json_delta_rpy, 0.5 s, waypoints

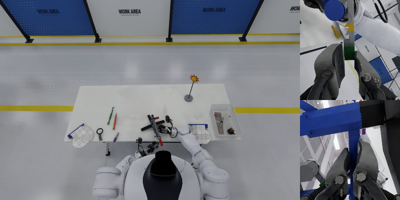R 467 33 64, 25 97 -7, -12 -4 -99, 13. L 331 11 57, 55 -82 18, -49 -14 86, 14. Camera -94 26 1335, 55 3 -84, 2 -100 -3

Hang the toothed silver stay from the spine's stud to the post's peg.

{"right": {"position": {"x": 0.0, "y": 0.1, "z": -0.1}, "rotation": {"roll": 0.1, "pitch": 0.0, "yaw": 0.1}, "grip": 0.00}, "left": {"position": {"x": 7.7, "y": 2.7, "z": -13.8}, "rotation": {"roll": 1.8, "pitch": -5.6, "yaw": 0.1}, "grip": 0.00}}
